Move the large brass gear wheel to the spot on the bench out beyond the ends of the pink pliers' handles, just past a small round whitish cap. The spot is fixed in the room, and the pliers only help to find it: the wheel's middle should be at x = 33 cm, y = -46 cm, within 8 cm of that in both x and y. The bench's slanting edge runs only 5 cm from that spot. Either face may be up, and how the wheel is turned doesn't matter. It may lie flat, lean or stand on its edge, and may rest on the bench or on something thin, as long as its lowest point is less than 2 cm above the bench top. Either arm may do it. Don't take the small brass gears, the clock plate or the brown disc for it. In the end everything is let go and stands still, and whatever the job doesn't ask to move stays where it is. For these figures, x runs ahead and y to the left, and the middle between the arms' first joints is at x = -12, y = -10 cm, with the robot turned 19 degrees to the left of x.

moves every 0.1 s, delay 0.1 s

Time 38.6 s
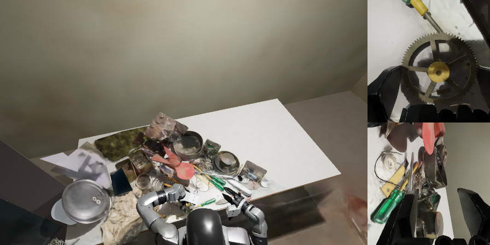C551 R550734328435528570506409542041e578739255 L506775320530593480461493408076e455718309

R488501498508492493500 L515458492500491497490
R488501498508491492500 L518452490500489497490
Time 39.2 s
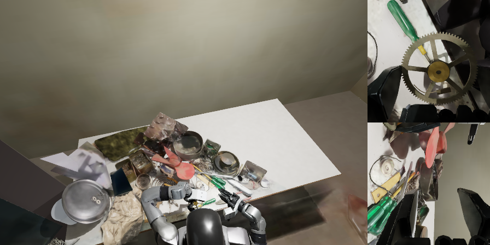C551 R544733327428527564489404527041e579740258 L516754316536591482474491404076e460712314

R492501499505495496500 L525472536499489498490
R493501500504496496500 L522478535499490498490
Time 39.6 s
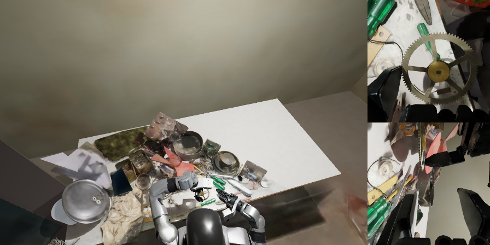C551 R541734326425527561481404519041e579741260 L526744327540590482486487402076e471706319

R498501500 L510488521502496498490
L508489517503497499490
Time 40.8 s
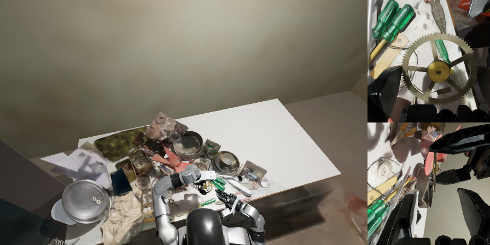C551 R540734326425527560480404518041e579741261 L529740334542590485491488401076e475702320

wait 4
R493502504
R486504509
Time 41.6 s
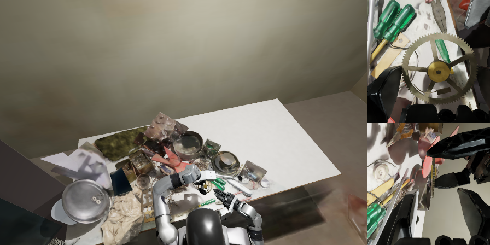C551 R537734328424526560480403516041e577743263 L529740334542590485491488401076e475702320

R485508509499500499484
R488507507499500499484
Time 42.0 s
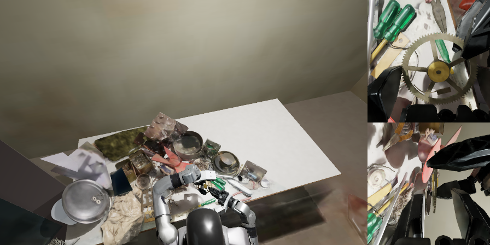C551 R531736331425526560480404517020e573745266 L529740334542590485491488401076e475702320

R499501501499500500488
R499499500500499501495
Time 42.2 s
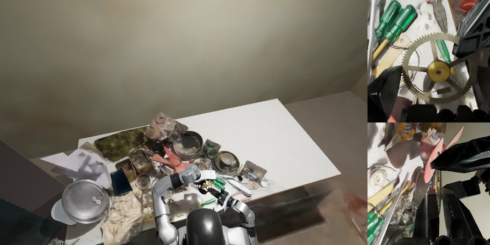C551 R531737331425527560479404518006e573745267 L529740334542590486491489401076e475702320

R499499500500499501495
R499499500500499501495
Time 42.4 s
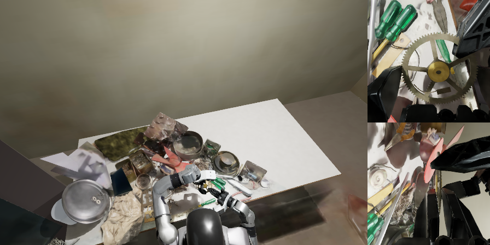C551 R531737331425527560479404517006e573745267 L529740334542590486491489401076e475702320

hold
hold
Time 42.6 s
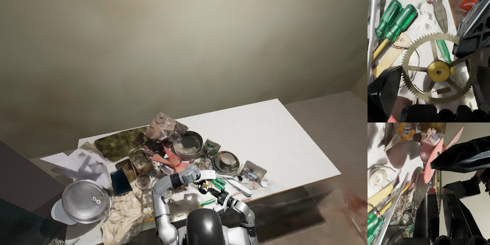C551 R531737331425527560479404518006e573745267 L529740334542590486492489401076e475702320

hold
hold
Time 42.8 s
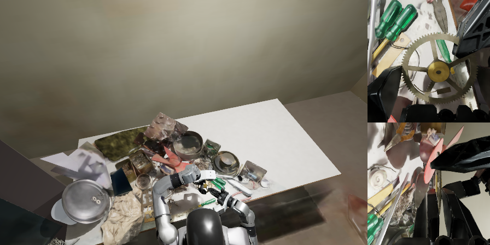C551 R531737331425527560479404518006e573745267 L529740334542590486492489401076e475702320

L501501499500500500514
L501501499500500500506
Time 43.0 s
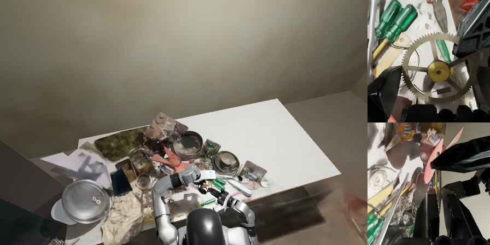C551 R531737331425527560479404518006e573745267 L529740334542590486492488401076e475702320

L500500499500500500505
L499500500
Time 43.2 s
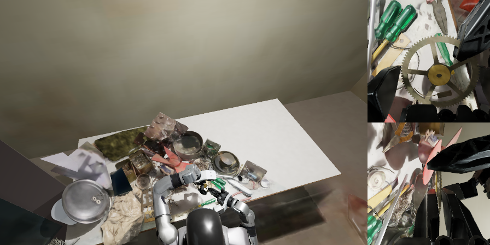C551 R531736331424526559480404517006e573745267 L529740334542590486491489401080e475702320

hold
hold
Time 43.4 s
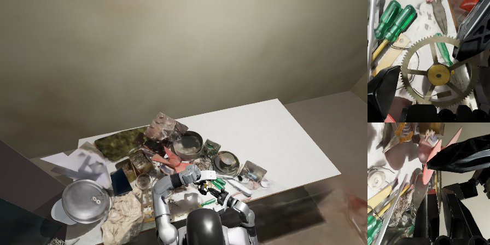C551 R531736331424526559480404517006e573745267 L529740334542590486491489401081e475702320

L496489503
L493477505
R509502502499505499495 L481471506
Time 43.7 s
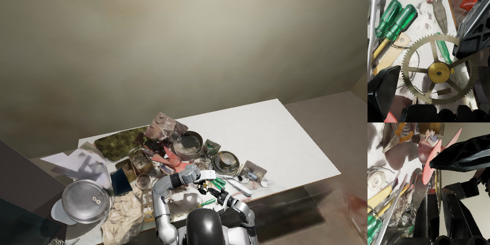C551 R531736331424526559480404517006e573745267 L529738334542590486491489401081e474701320

R517502505499509499495 L470474506
R531502509498516500495 L468481504
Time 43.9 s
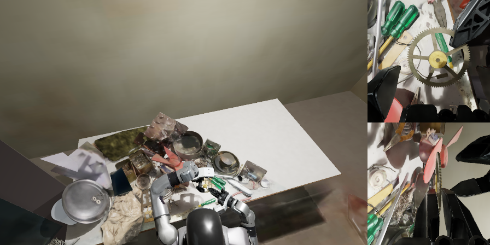C551 R531736331425527560480404518006e573745267 L526734335542590487491489401081e473698319

R541502512497520500495 L473486501
R556503515496527500495 L482491500
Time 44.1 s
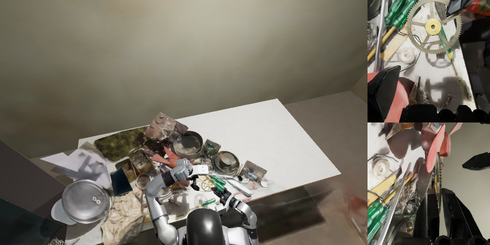C551 R536737333430528565481404521006e573745265 L520730336543589487493488401081e468695317

R566503518496531500495 L487494501
R572504519495534500495 L494497501
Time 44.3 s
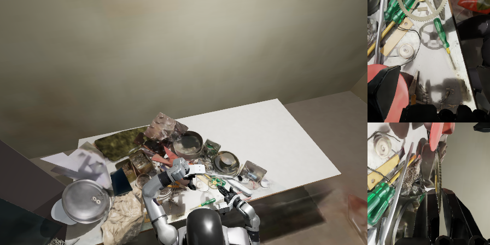C551 R547738336443530577485405527006e573745262 L515728336543589485492488401081e465694316

R574504518495535500495 L497498502
R577506516494536500495 L499498501e499491497
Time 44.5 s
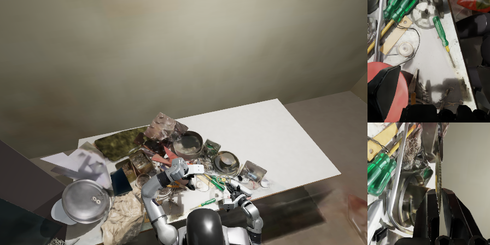C551 R559738340460532586491406532006e573745262 L514728336543589485492487401081e464694315

R578507514494536500495 L499498502e499490497
R581509512493536500495
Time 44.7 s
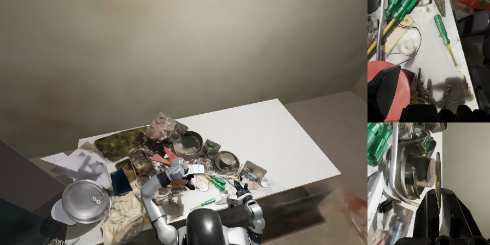C551 R571739343478535591498407536006e573745263 L514727336541590487491489401081e464693315

R583510509493536500495
R585511506493536499495
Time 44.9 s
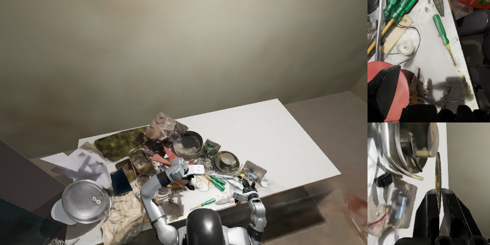C551 R584740346497538592507408538006e574745266 L514728336541590486491489401081e464692315

R586511503493536499495
R587512501493535499495
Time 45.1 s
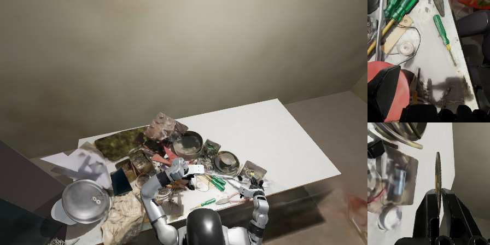C551 R598742349516542590515409540006e575745270 L514728336541590486491489401081e464692315

R587512500493535499495
R584519499493534500495
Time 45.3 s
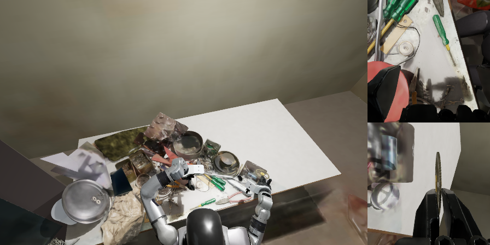C551 R612744350533545583522411539006e577743276 L514728336542590486491488401081e464692315

R582525497493534500495
R560537496494525499495
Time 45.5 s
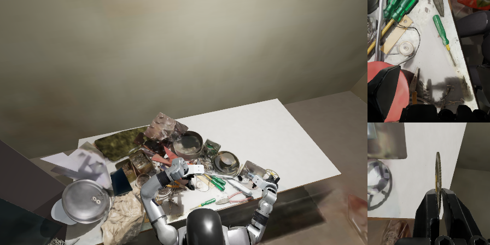C551 R626746352549547573531412536006e580741282 L514728336542590486491488401081e464692315

R539545495495517499495
R519543496497508498495 Le500494498
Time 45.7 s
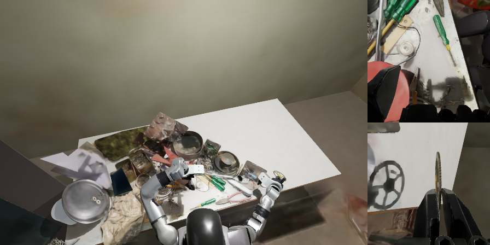C551 R636753352559550564537413534006e581738287 L514727336542590486491489401081e464691315

R508535499498503498495 Le500493498
R503523500
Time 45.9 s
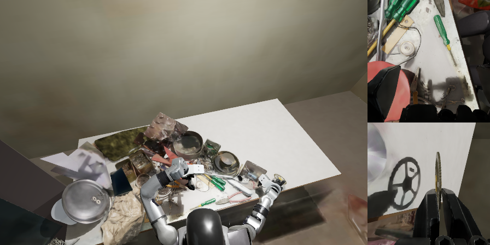C551 R639762351562551560538414533006e580738289 L514727336542590486491489401081e464691314

R501514503 L500502499
R501507503
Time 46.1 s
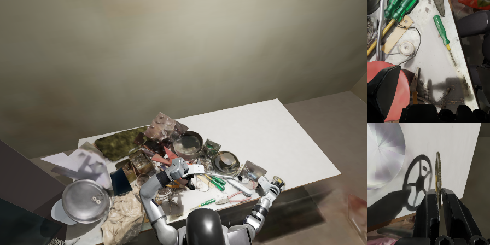C551 R640766350563551559538414533006e580738289 L514727336542590486491489401081e464690314

R500505503
R500504501
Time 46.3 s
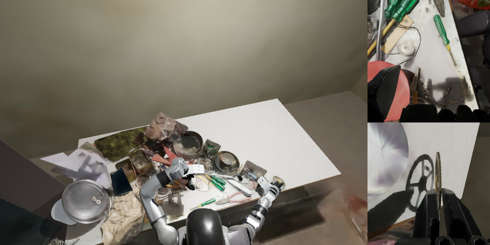C551 R640767351563549560537413532006e580738290 L514727336542590486491489401081e464690314

R499505501
R499504501
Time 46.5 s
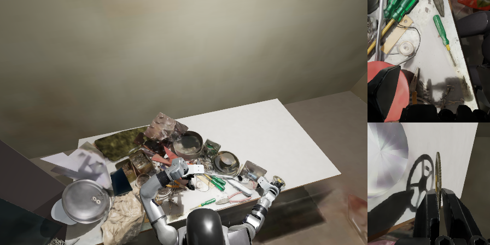C551 R640767351564548560536412531006e580737290 L514728336542590486491488401081e464690314

R499504500
R498504500
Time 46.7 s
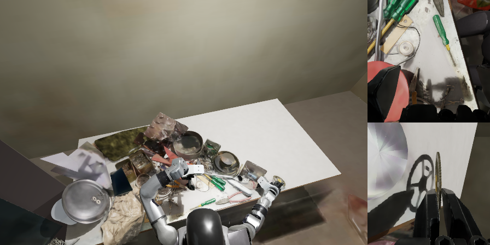C551 R640767351564547560536412531006e580737291 L514728336542590486491488401081e464690314

R498504500
R498503500
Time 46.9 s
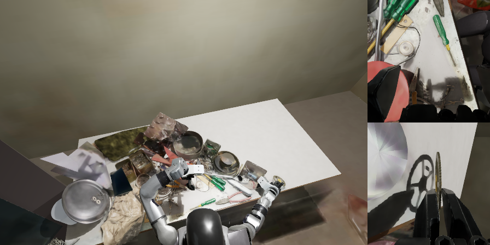C551 R640767351564547560536412531006e580737291 L514728336542590486491488401081e464690314

R498503500
R498503499
R498503499
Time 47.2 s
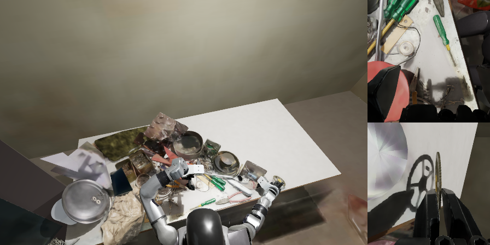C551 R640767351564548560536412532006e580737291 L514727336542590486491489401081e464690314

R499503499
R499503499
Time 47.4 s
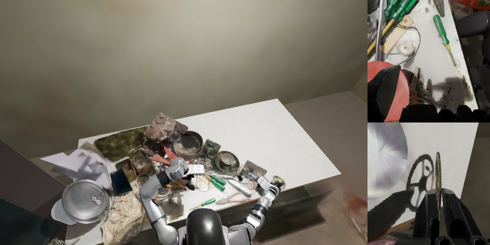C551 R640767351564548560536412532006e580737291 L514727336542590486491489401081e464690314

R499503499
R499503499500500501537
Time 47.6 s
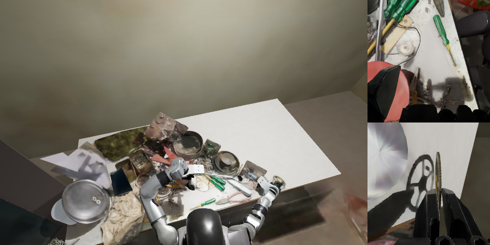C551 R640767351564548560536412532006e580737291 L514727336542590486491489401081e464690314

R499503499500500501537
R503494502503500498527
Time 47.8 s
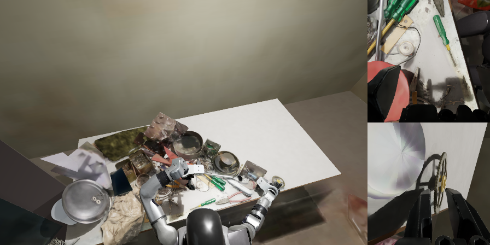C551 R639770350562552558539415536015e580737291 L514727336542590486491489401081e464690314

R504490503502500498508
R503494502
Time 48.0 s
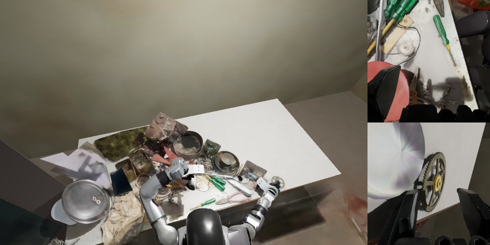C551 R639770350562551559537414535041e580737290 L514727336542590486491489401081e464690314

R502494502
R502495502
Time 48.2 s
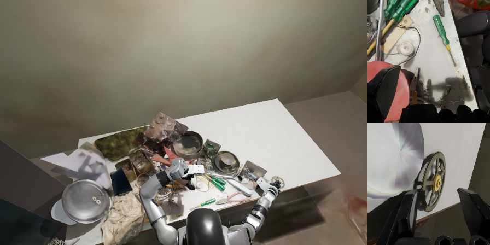C551 R639770350562551559538414535042e580737290 L514727336542590486491489401081e464690314

R502495501
R498496498
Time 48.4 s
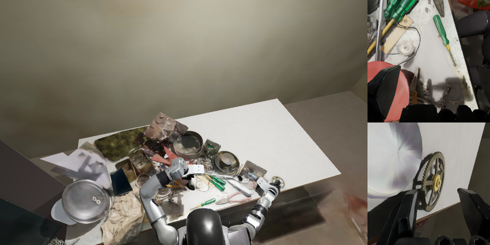C551 R640770351562551559537414535042e580737290 L514727336542590486491489401081e464690314

R493497495
R487497489
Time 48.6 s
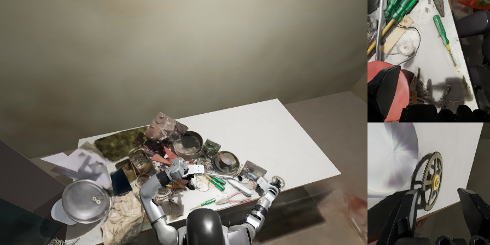C551 R639769350562550560536414535042e580738289 L514727336542590486491489401081e464690314

R483494486
R483480486
